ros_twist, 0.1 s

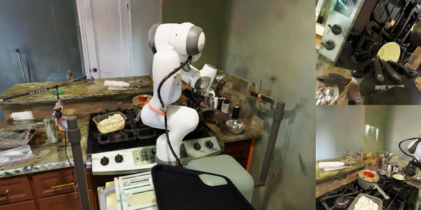R 341 -258 117, 29 18 -94, 82 47 34, 4. Camera -775 261 653, 90 -24 -37, -26 -97 0

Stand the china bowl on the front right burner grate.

twist: {linear: {x: -0.004, y: -0.001, z: -0.001}, angular: {x: 0.00, y: 0.00, z: 0.00}}
gripper: {position: 0.000}
